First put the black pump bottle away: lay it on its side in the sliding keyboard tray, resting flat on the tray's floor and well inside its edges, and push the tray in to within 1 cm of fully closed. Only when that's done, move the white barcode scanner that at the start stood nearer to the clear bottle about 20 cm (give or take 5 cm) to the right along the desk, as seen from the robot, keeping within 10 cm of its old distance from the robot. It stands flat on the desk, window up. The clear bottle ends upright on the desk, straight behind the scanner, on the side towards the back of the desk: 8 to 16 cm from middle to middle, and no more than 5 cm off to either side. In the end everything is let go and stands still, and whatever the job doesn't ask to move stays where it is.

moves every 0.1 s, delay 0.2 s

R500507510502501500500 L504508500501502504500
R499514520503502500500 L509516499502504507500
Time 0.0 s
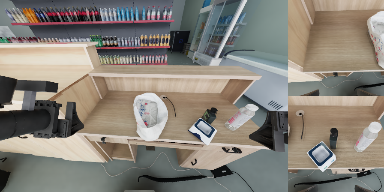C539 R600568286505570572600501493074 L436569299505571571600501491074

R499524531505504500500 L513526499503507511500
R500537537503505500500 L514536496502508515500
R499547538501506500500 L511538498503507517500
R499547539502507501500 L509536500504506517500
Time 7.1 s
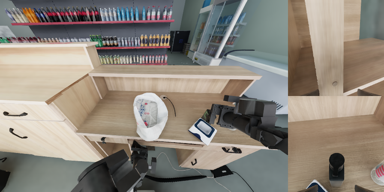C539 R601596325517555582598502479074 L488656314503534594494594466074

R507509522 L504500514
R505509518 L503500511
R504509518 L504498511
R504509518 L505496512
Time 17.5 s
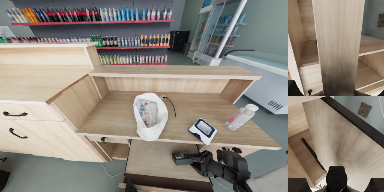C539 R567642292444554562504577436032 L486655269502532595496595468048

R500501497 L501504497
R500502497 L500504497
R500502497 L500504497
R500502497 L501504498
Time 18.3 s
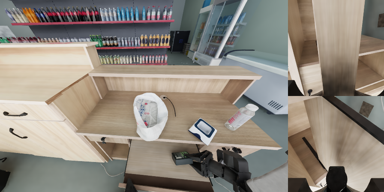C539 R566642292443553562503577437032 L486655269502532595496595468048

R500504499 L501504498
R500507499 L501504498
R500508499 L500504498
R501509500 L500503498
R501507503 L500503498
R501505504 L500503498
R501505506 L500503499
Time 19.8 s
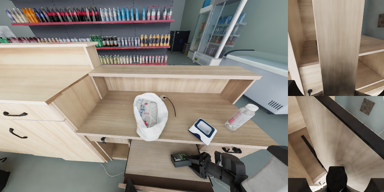C539 R565646291440551562502579438032 L486655269502532595496595468048

L500503499
L500503499
R501501499499500500519 L500503499
R501501499499500500519 L500503499
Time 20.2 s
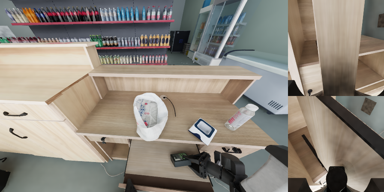C539 R565646291440550562502579439032 L486655269502532595496595468048

R501501500499500500515 L500503499
L500503499
L500503499
L500503499
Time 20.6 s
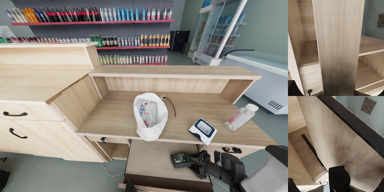C539 R565646291440550562502579439050 L486655269502532595496595468048

L500503499
L500503499
R505497495500501499506 L500503499
R509494490501501499506 L500503499
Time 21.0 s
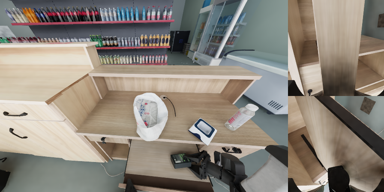C539 R565646291439550562502578438050 L486655269502532595496595468048

R512489485 L500503499
R515485486 L500503499
R517475489503500499500 L500503499
R516469489504499499500 L500503499
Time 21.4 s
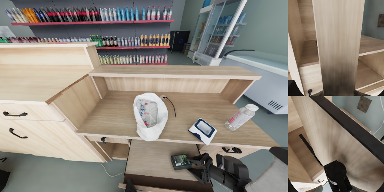C539 R566645286440552561502577436055 L486655269502532595496595468048

R513466488503498499500 L500503499
R510469487 L500503499
R505483488 L500503499
R502495490 L500503499
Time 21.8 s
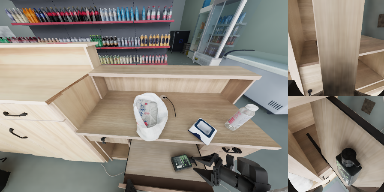C539 R571634285440549564501580440055 L486655269502532595496595468048

R501505491496499499500 L500503499
R501506492497500499500 L500503499
R502504494 L500503499
R502503496 L500503499
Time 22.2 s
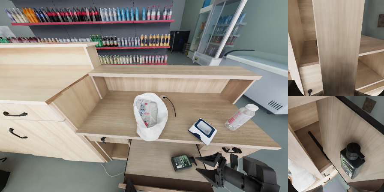C539 R572631283439549562502579439055 L486655269502532595496595468048

R502501498 L500503499
R502500500 L500503499
L500503499
L500503499
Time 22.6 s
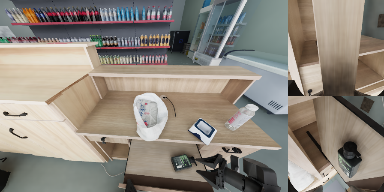C539 R572632282439550562502579438055 L486655269502532595496595468048

L500503499
L500503499
R508494502501500496519 L500503499
R514488502502499492519 L500503499
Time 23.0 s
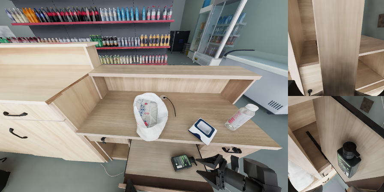C539 R572632282439550562502579438055 L486655269502532595496595468048

R524480504503499485510 L500503499
R530476504504498480500 L500503499
R524486504501498483500 L500503499
R526489503500498481500 L501503505
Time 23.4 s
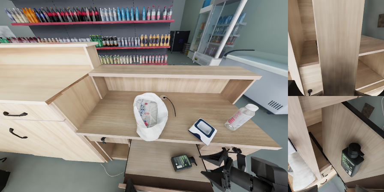C539 R576625282443552564509581442075 L486655269502532595496595468048

R528491500498498479500 L501503511
R524493499498499483500 L501503511
R529485504501499480500 L502503521
R532483505501498478500 L502502532
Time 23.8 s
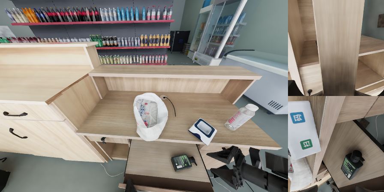C539 R583618283451558565524580446074 L486655269503533595496595468048

R536480507501498475500 L503502544
R538477510503498473500 L504502552
R529485508501499479500 L503502544
R527488507500499480500 L503501544
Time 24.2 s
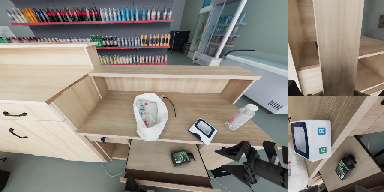C539 R591611284462564567541576450074 L486655276503533594496594467048

R528488508500499480500 L503501545
R528485511501499481500 L503501543
R531479515504500479500 L504501548
R532477517505500478500 L504501550
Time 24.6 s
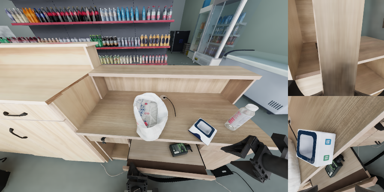C539 R598607286473569567556568452074 L487655287502534594496594466048

R529480516504500480500 L503501546
R531478518504499479500 L504501548
R533476519504499478500 L504501550
R530478517504500480500 L503501546
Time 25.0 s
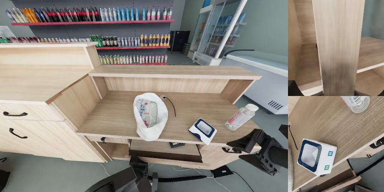C539 R604601289484570570568559456074 L488655300502534594496594466048

R533476519504500478500 L504501549
R536474520504500475500 L504501550
R530478518504500480500 L503501538
R532476520505500479500 L503501536
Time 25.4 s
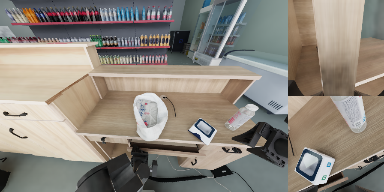C539 R611595293495569572579547461074 L489655312502534594496594466048

R534477521504499477500 L502501533
R529480519504500481500 L501501527
R532476523505500479500 L502501526
R533479523505500479500 L501501522
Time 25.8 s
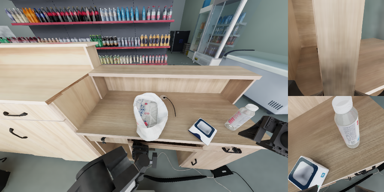C539 R618588297506566575588532464074 L489655320502534594496594466048

R530481523505500481500 L501501519
R530481526506500482500 L501501518
R528483527505500484500 L501501518
R527485527505501485500 L501501518
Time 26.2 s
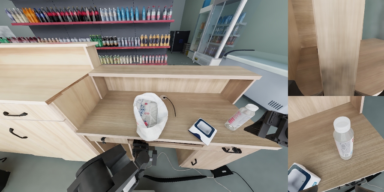C539 R623584300515562577593518467074 L490655322502534594496594466048

R524485525505501487500 L501501518
R520487522505501490500 L501501518
R517490521505501492500 L501501518
R516493522505502494500 L501501518
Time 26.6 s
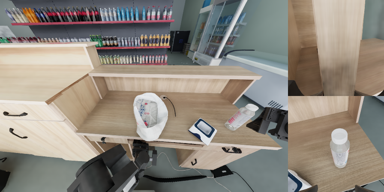C539 R628582303520559578595508469074 L490655322502534594496594466048

R514495522504502495500 L501501518
R514495523504502495500 L501501518
R514494523504502495500 L501501518
R513494521505502496500 L501501518
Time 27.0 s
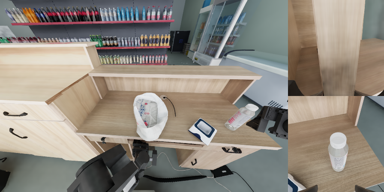C539 R630582305522558578595505469074 L490655322502534594496594466048

R511493519505502496500 L501501518
R510493516504501497500 L501501518
R509493515504501497500 L501501518
R509494515504502497500 L501501518
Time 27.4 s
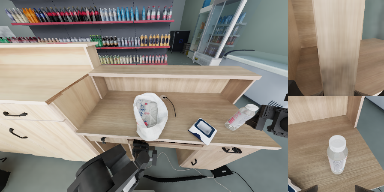C539 R631582307523557579595504469074 L490655322502534594496594466048

R508494515504502498500 L501501518
R507495512503501498500 L501501518
R504495508 L501501518
R502497504 L501501518
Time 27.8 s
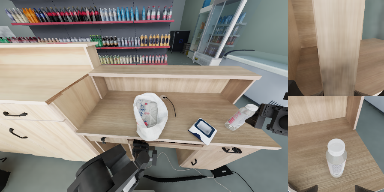C539 R632582310524555580595503469074 L490655322502534594496594466048

L501501518
L501501518
R499502499 L501501518
R499502499 L501501518
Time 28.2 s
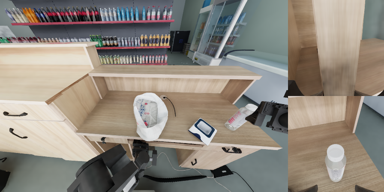C539 R633580311525553581595503468074 L490655322502534594496594466048

L501501518
R499502499 L501501518
L501501518
L501501518
L501501518
L501501518
L501501518
L501501518
L501501518
L501501518
L501501518
L501501518
L501501518
R501506507 L501499510
R503511514 L500497501
R506513520499499500500 L500497502500502500526
R508511523 L497497503500501500526
R508503524503499499500 L496496503501501500518
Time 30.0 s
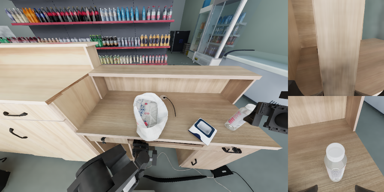C539 R634584313525556579595503468074 L490655322502535594496594465051

R508499525505499499500 L493494504
R508497524506499499500 L491493504502497501500
R507497523506499499500 L491492505503496501500
R504495517505499499500 L491492505503496501500
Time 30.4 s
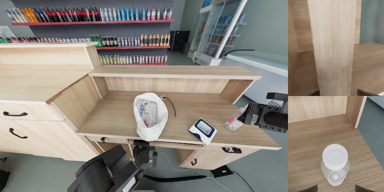C539 R636590318524558577595502469074 L492656321507537593495593464073

R504495516505499499500 L491492505503496501500
R504494515505499499500 L493492504503497501500
R504494516505499499500 L494493503503497501500
R503495514504499499500 L495493504503498500500
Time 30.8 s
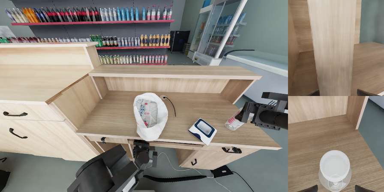C539 R637592322524558578595502469074 L492656321507537593495593464073

R503495513504499499500 L497494504502498500500
R503495513504499499500 L498495503
R504496514504499499500 L500497502
R503496512504499499500 L502497501
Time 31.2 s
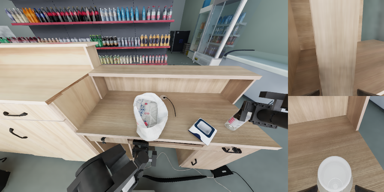C539 R638593324524558578595502469074 L490655322504535594495594465073

R502494510504499499500 L502497501
R501493508504499499500 L502498501
R501491508505499499500 L502499500
R501492507505499499500
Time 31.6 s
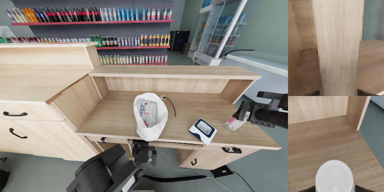C539 R639594326524558578595502469074 L490655322504535594495594466073

R501492507504499499500
R500494506503499499500
R500496504
R499498503
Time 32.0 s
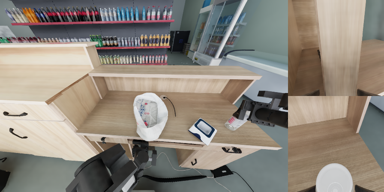C539 R639593327525556579595502469074 L490654322504534594495594466073

hold
hold
hold
hold
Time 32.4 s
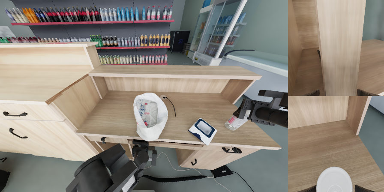C539 R639592328525554580595502469074 L490654322504534594495594466073

hold
R499500499500500501469
R499500499500500500469
R500500499500500500483
R501501498500501500492
R501501498500501500492
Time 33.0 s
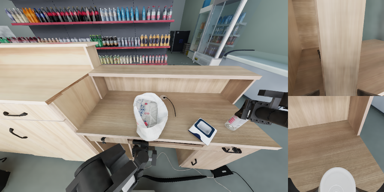C539 R639592328524554581595503470052 L490654322504534594495594466073

R501501499500501500492
R501489499 L499498492
R501477499 L498495485
R501470512 L497492479
R502463526 L499489477
R504461533504500498490 L501490481502500498500
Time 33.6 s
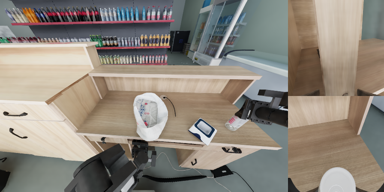C539 R639592328523557579595503470052 L489654320503536593493593465073

R502467540506499498490 L500490482502499497500
R500475541505499498490 L498490482503498496500
R499482541505499498490 L498490482503498496500
R499490531505500498490 L499490479503498496500
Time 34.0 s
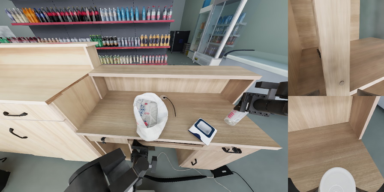C539 R640587337522558578596503471052 L489653314504537593491593464073

R500493520505501498490 L499490478503498496500
R502490515505502498490 L499491478503498496500
R504486515507502498490 L499492482503498496500
R503489513506502498490 L499493486503498495500
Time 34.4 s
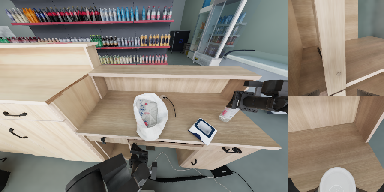C539 R639592344520560578596503473052 L488651307504537593491593464073

R502492511506502498490 L498493488503498496500
R502494510506502498490 L499493489502498496500
R502496510506502498490 L500494489502499496500
R502497509505502498490 L500494492502499496500
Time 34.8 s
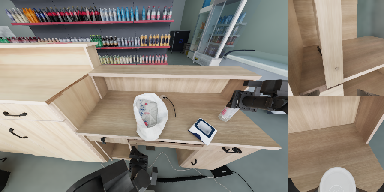C539 R640592345520559578596503473052 L488650303503536593491593464073

R502500508505502499490 L499496494502499496500
R501503507504502499490 L499496497502499496500
R501503506504502499490 L500496498502499496500
R500503504504502499490 L501496498502499497500
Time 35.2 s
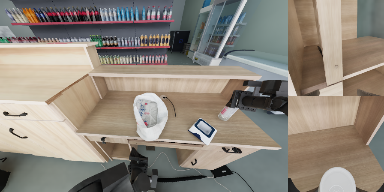C539 R640592346520558579596503473052 L488650301504536593492593464073

R500503503503502499490 L501496498502499497500
R500503503 L501497498502499497500
R499503502 L500498499
R499503501
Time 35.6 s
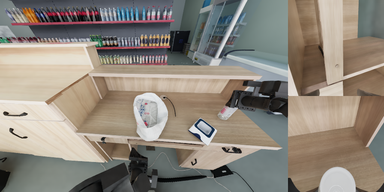C539 R640592347521556580596503473052 L488649301503535594493594465073

R500503501
R499503500
R499503499
R499503498
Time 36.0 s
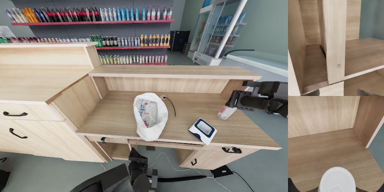C539 R640592348522554581596502472052 L488648301504534594496594467073

R499503498
R499503498
R499503498
R499503498
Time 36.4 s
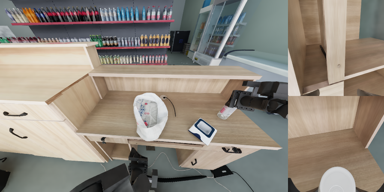C539 R640592348523554581596502471052 L488648301504534594496594467073

R499503498
R499503498
R499503498
R499502498
R499503498
R499503498
R499502498
R499502498
R499502498
R499502498
R499502498
R499502498
R499502498499500501523
R499502498499500501523
R499502498499500501518
R500496501
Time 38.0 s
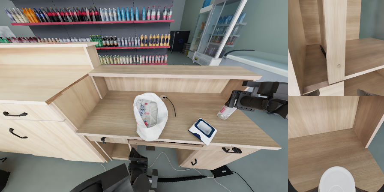C539 R640593348523554581596503471066 L488648301504534594496594467073

R501493504
R501493504
R501493504
R498486493
R495480482
R490474470
R487463464503501499500
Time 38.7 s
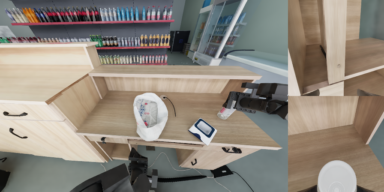C539 R640595346522557579596503471074 L488648301504534594496594467073

R487455466505502499500
R483461474504508504500
R480476479501515509500
R478493485498520513500
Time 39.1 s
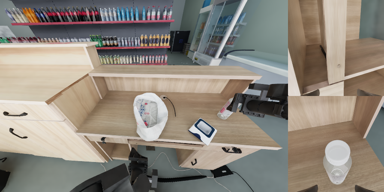C539 R636588336522557579595504470074 L488648301504534594496594467073

R478506486495523516500
R478506487495525517500
R478501490497527516500
R473498492498527516500
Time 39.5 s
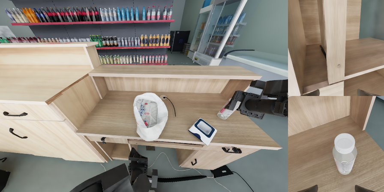C539 R627587333526562574589514456074 L488648301504534594496594467073

R467501492498527516500
R478503492498521511500
R477506491497519510482
R475507490496519510482
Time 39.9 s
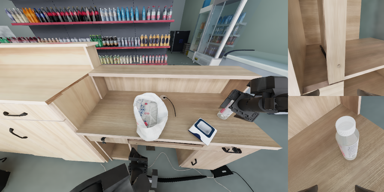C539 R617586331531568566574526438074 L488648301504534594496594467073

R473505491497519510493
R467505491497518510508
R464507490497518510500
R464507489496519510500
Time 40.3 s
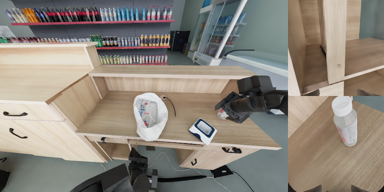C539 R608587328534574559561531427057 L488648301504534594496594467073

R464507489496520510500
R463507488497520510500
R464507488497520510500
R463507488497520510500
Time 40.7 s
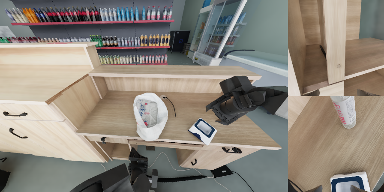C539 R595589325533579552546534418056 L488648301504534594496594467073

R463507489497520510500
R464506489497519510500
R478505492497515507500
R481506494498514506500
